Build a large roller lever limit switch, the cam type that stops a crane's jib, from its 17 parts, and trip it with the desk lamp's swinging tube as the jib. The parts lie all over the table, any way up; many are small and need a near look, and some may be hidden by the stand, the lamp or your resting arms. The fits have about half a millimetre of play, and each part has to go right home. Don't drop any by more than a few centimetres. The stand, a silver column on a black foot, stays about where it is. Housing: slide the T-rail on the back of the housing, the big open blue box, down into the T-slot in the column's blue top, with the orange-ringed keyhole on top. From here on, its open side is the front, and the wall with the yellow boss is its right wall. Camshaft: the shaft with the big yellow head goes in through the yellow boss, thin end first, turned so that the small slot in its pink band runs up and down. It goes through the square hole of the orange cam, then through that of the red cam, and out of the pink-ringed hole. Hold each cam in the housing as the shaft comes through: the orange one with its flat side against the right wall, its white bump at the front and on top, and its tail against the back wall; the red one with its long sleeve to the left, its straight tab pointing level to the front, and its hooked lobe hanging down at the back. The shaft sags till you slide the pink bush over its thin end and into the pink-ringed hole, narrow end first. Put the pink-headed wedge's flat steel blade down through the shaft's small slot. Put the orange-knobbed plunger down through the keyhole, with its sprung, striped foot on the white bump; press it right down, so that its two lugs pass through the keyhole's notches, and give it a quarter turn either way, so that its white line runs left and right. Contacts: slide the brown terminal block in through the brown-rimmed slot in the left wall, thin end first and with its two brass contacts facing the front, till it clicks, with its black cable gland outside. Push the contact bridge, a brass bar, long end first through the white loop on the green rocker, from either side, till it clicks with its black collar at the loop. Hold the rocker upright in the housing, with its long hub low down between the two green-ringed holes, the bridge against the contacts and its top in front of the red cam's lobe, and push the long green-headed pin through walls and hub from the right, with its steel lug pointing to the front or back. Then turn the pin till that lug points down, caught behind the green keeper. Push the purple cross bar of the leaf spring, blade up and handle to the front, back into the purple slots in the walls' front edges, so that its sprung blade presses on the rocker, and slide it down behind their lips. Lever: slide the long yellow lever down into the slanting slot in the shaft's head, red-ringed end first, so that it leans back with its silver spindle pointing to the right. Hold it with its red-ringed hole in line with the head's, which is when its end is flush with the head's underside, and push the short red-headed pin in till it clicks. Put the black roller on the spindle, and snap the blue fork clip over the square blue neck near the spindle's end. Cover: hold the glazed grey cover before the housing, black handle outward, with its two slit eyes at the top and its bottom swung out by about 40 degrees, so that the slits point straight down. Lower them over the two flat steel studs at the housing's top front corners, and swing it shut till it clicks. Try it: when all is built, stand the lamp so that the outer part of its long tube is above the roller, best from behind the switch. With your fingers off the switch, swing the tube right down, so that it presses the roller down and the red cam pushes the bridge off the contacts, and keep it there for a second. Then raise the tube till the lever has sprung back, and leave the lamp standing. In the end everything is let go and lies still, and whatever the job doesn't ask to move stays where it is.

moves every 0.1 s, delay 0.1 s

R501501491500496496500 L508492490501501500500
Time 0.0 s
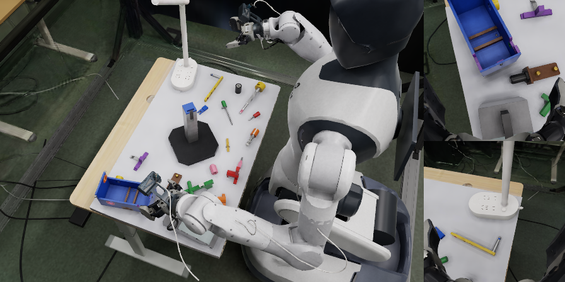C557 R512751534404525509510502599127e636770498 L453775374434558548557498582126e568765329

R501502483500493492500 L515483480502501500500
R501499481501492492500 L515481474
R501499481501492492500 L517479478501501499500
R501500480501491491500 L519476481502502497500
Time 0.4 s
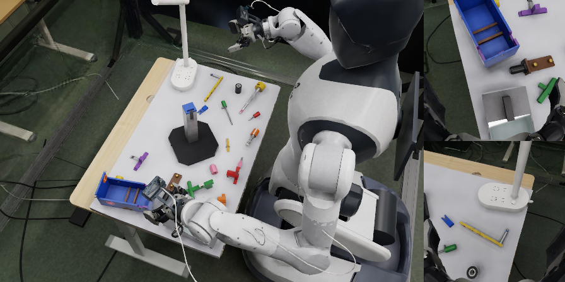C557 R513752528406535500501502600127e636768503 L459769368436557551559495581126e571764326

R501500481502491492500 L517476481502501498500
R501500478502490491500 L517475491500500493500
R502501474501489489500 L520473501498499487500e483476463
R500499483501493493500 L511478504498500493500e487475463
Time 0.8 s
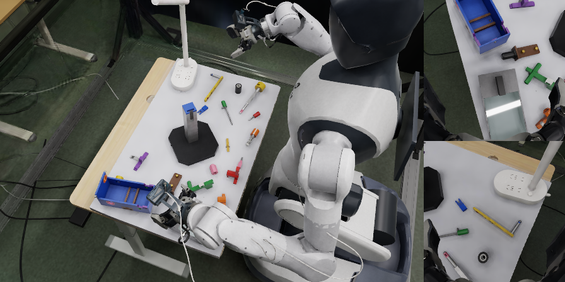C557 R514753518414550486486502599127e634763511 L468758364444563553558485580126e570759319

R500499483501492493500 L506495513495499492500
R502502475501489489500 L506505525495497486500
R502501474502489488500e493466536 L505507535494497487500e460474479
R501501478501490490500e496463534 L503511532494497490500e464471479
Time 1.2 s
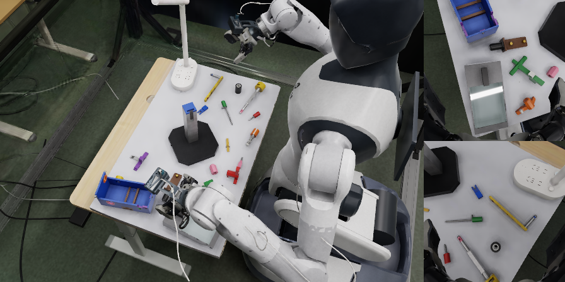C557 R515753510422559477475504597127e631757519 L470758370451573547552482583126e561752310

R501503484501492492500 L504514525494498491500
R501502488501494493500 L502512520495497494500
R501500490501496495500e496475517 L501510516496497496500e479481492
R500500492501497496500e500473516 L503509514497498496500e482478489
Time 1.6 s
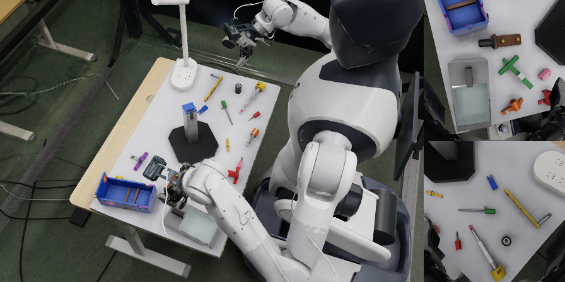C557 R515754502433567469464507593127e628746529 L471763381457582539545482587126e549744306

R501502495501497496500 L501508508497499497500
R500501495501497497500 L501507508498499498500
R500500496 L500505506e488484494
R500500496500498499500e501484508 L501504506498499498500e488479492
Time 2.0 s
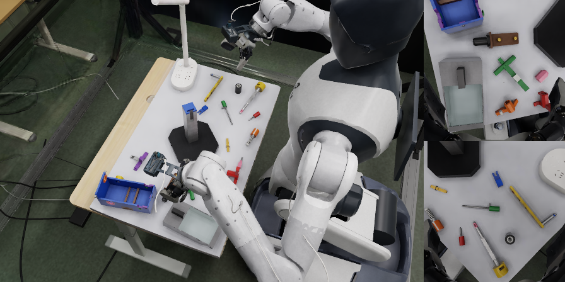C557 R516754500436570468462507592127e627740533 L471765384459584536543483589126e544740304

R501500496500498498500e501481509 L500505503497499498500
R501501499501499497500 L501505506498499498500
R500501498500499498500 L501504505e491487497
L501502504e494487495
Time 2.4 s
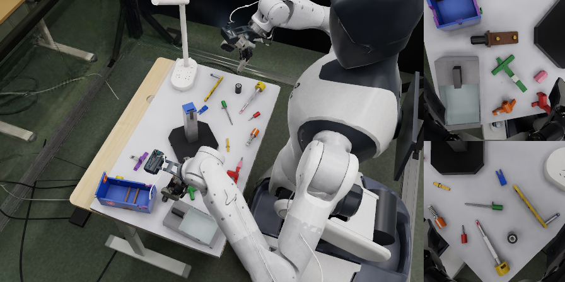C557 R516754499439572466460508591127e627736535 L472767386460586533541484590126e540735303

Re501495502 L499501498
Re501494502
hold
hold
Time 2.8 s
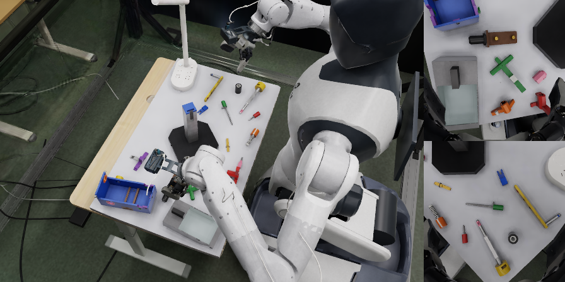C557 R516755498440572466459509591127e626735535 L472767386461586533541484590126e539732302

hold
L486503494497497498460
L473506488495494497460
L469506488495493497460
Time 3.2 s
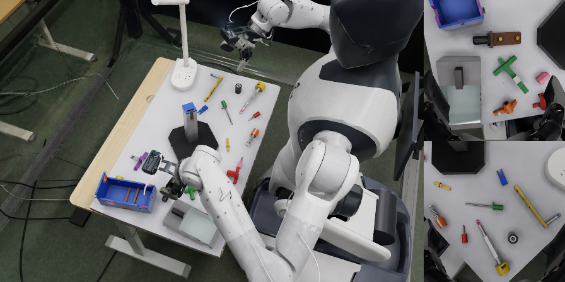C557 R516755498440572466459509591127e626735535 L468768384461587529538486591106e537731303

L470509491496494497460e478489509
L468513493496495498460e478488510
L468514491495495498460
L469515494496496498475
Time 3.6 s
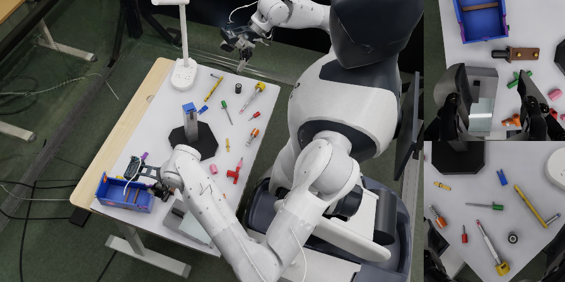C557 R516755498439572466459509591127e626735535 L454773379462590519529492595043e528729308

L468516496496496498488
L470516496496496497500e481496517
L470517498497497497500e481494518
L469517496497497499500
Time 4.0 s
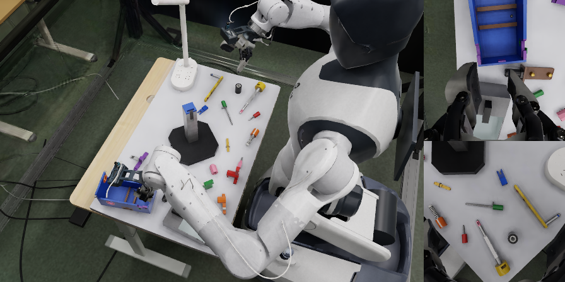C557 R516755498439572466459509591127e626735535 L443778378464592514524495597031e522730314

L472517498497497499500
L483510499498498499500
L486508501499498499500
L485509500e490494510
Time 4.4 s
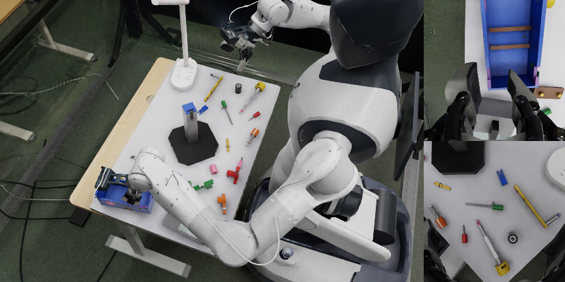C557 R516755498439572466459509591127e626735535 L433784376465593509520498598031e517729321

L486509501499499499500e490493510
L489507498
L491505500
L493505501499499499500
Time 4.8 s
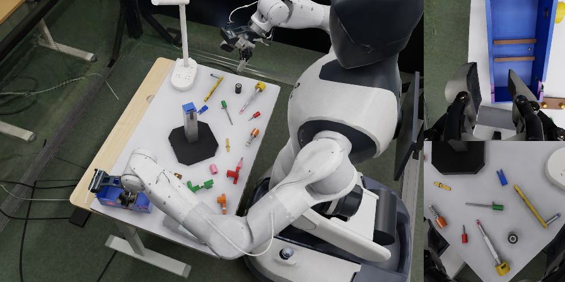C557 R516755498439572466459509591127e626735535 L428787376466594508520499598031e514728325

L494504501
L495504502
L495504501
L494504501e495494504
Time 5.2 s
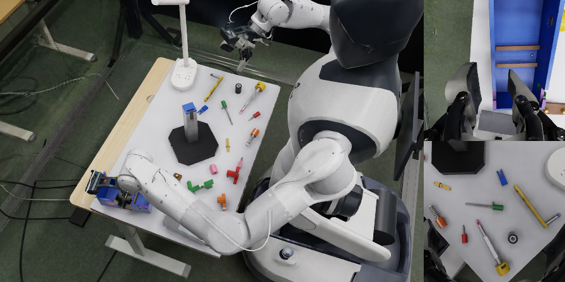C557 R516755498439572466459509591127e626735535 L426789376466594507518499598031e512728327

L496503501e496493502
L498501499
hold
hold
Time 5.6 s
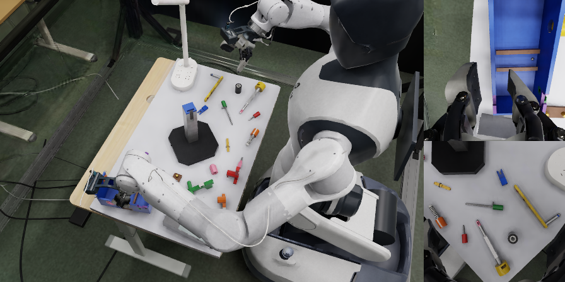C557 R516755498439572466459509591127e626735535 L425789376466594507519499598031e511727328

hold
L497509501499500500491
L494518501499500500491
L494521502500500500494
L495520501
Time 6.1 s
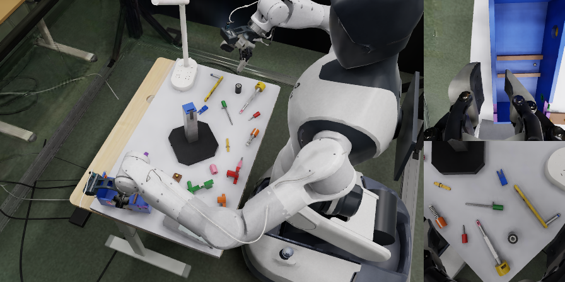C557 R516755498439572466459509591127e626735535 L423794376466594507519500598023e511728330

L496516501
L498513502
L498508502
L499506501
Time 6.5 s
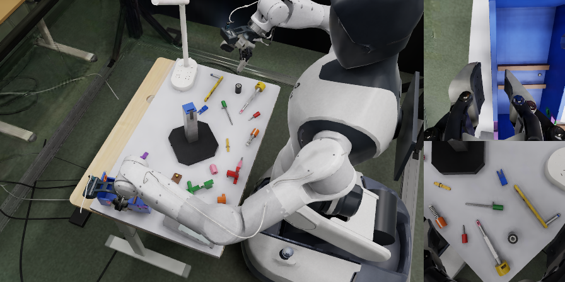C557 R516755498439572466459509591127e626735535 L421799376466594507518500598023e511729333

L500503501
L500501501
L500501502499500500477
L501501502499500500477
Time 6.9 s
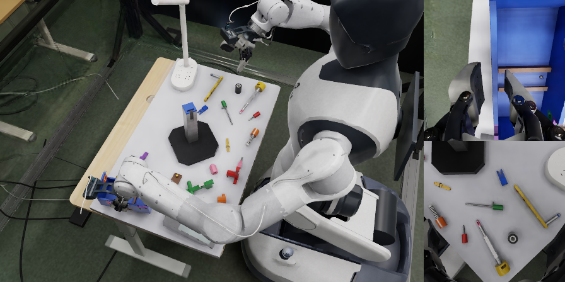C557 R516755498439572466459509591127e626735535 L421800376466594506518500598018e510730333

L501501502500500500487
L501500501500500499495
L501500501500500499494
L501500501500500500494
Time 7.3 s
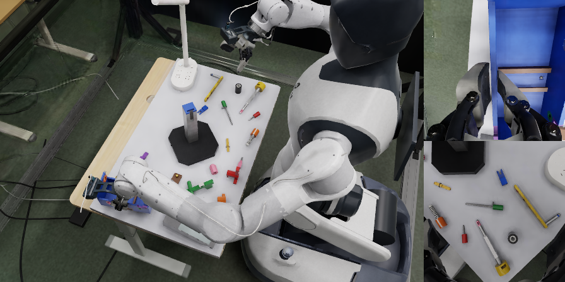C557 R516755498439572466459509591127e626735535 L421800376466594506518501598006e510730334

L501497502
L500493502
L499482500
L498473500
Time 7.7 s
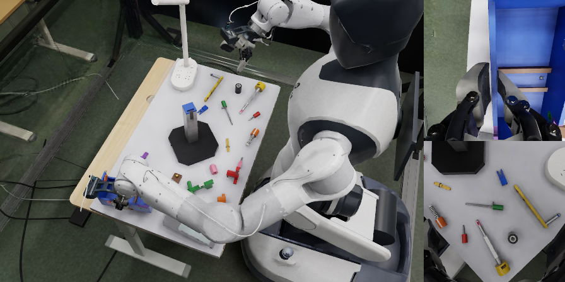C557 R516755498439572466459509591127e626735535 L422799376467594505518501598006e510729333

L498479501
L498490502
L499497501
L499498501
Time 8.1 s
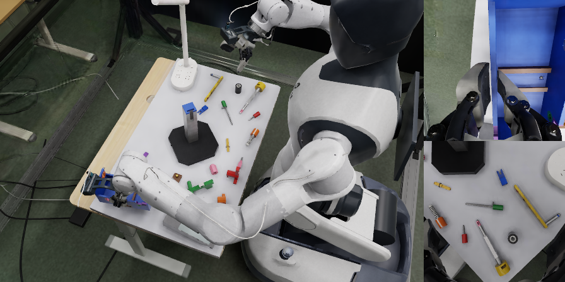C557 R516755498439572466459509591127e626735535 L421793376466594505518501598006e510727332

L499498501
L499498501
L499498501
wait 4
R492498487495497504460 L509493509505504505494
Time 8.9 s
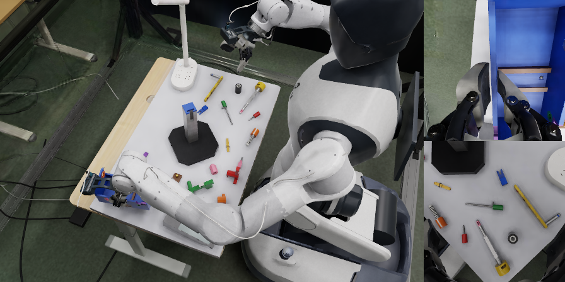C557 R516755498439572466459509591127e626735535 L421793376466594506518501598006e510727331

R484496474490494508460 L517486516509507511494
R488499480492496505460 L514490510506505508494
R488499480492496505474 L516490511506505508494
R483496473490494508486 L518485516509507511494
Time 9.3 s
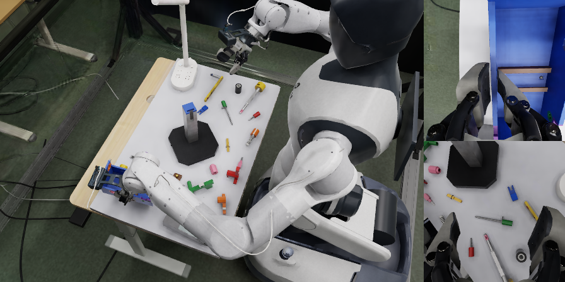C557 R510753490436562454452515587075e623741533 L426788382455588518526493596006e516729322

R488498480492495505495 L515490510506505508494
R487498480492496505500 L515491510506505508494
R482496474489495508500 L518486515508507511494
R488499479492495505500 L515489511506505507494
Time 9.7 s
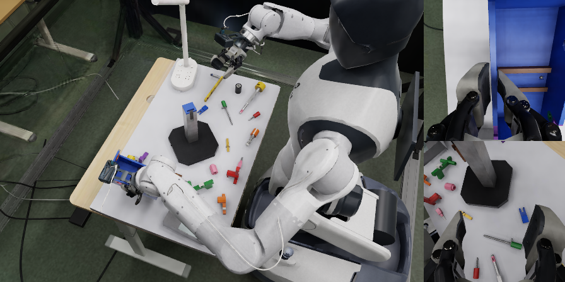C557 R505752482435550444445520581070e619747530 L431783387447579530534488593006e522730315

R488499480492495505500 L516490511506505507494
R483496474489494508500 L517485514509507512494
R488499479492496505500 L515490511506505508494
R488499480492496504500 L517492510506505507494
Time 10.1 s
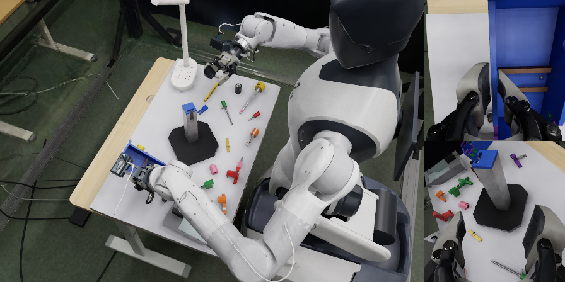C557 R499751472436536432437525573070e613755524 L438777393440567543544483588006e529730307

R483495474489494507500 L518485515509507511494
R487499480492496505500 L515490511506505508494e514503491
R487499480492496505500 L516491510506505507494e514504492
R483496474489494508500 L519485515509506511494
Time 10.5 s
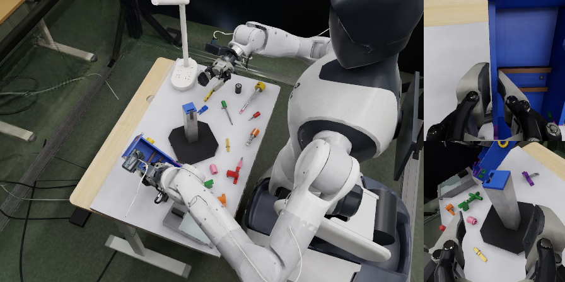C557 R494749464438521425430527566070e608760519 L443772398436554554553480583006e534730303

R488499479492496505500 L516490511506505508494
R495501493497499501500 L516492511506505508494
L518485515509507512494
L525483520510509513494
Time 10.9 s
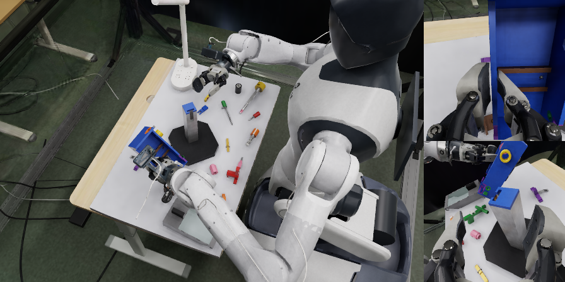C557 R491749459440513421426529561070e604763515 L449767403434540563561480577006e538730301

L525484519510508512494
L524483519510508512494
L525484519511508513494
L525484520511508513494
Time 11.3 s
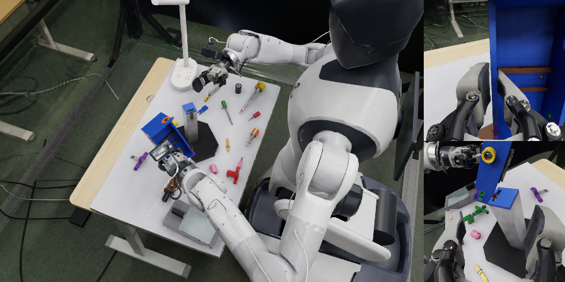C557 R491749459440513421426529561070e604763515 L458759411436517575573483566006e542732300

L525485520511508512494
L524485519511508512494
L524485519511509512494
L524485520511509512494
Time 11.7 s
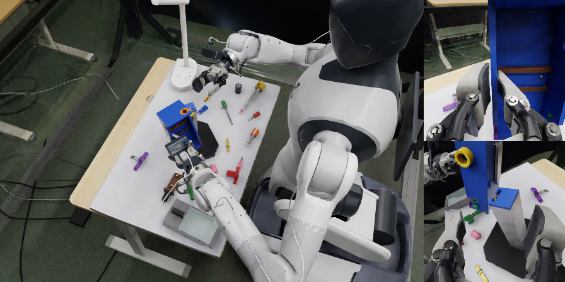C557 R491749459440513421426529561070e604763515 L468751419445493583583489554006e544737302

L522484519510507512494e505520514
L514490512506504507494e505515510
L511492508506504505494
L511490508507504507494
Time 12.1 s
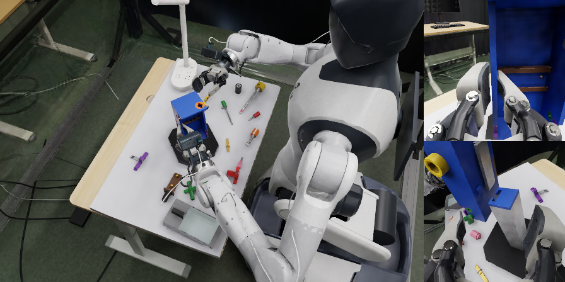C557 R491749459440513421426529561070e604763515 L475746425455476586589496545006e545743306

L512491510506504506494
L510493509505503505494
L506495505503502503494
L502500505
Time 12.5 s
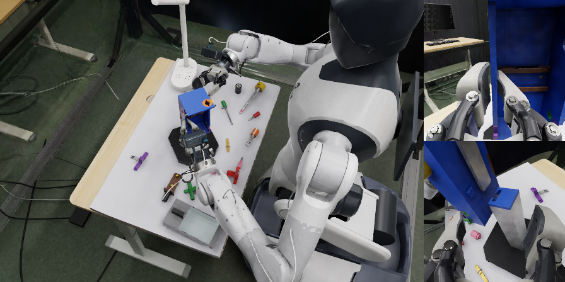C557 R491749459440513421426529561070e604763515 L479743428461466586591500541006e545746309

L499503505
L499504506
L499504506
L500504506
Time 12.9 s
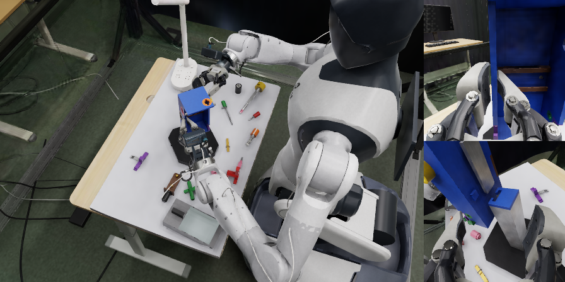C557 R491749459440513421426529561070e604763515 L478744430462466586591500541006e545748311

L500504506
L500503505
L500501503
hold
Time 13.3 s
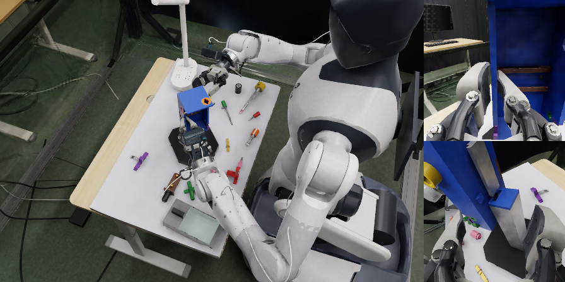C557 R491749459440513421426529561070e604763515 L477745432462466586591500541006e544749313

hold
L502500500
L502500500
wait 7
L500501501
L499503501
L498504502
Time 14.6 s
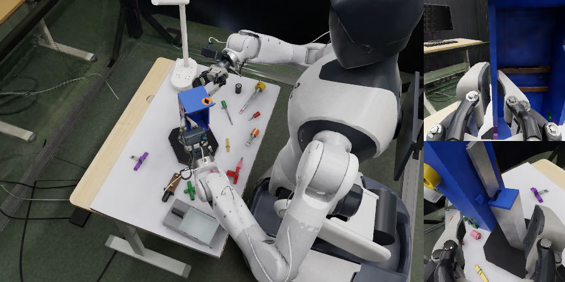C557 R491749459440513421426529561070e604763515 L478745432462466586591500540006e544749313

L498503502
L499503502
L499503501
L499503501
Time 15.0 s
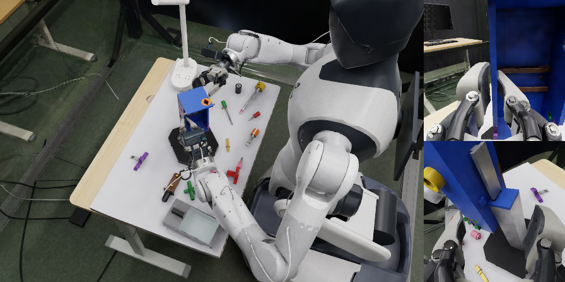C557 R491749459440513421426529561070e604763515 L477747432462466586591500540006e544750314

L500503501
L500504501
L500504501
L500504501
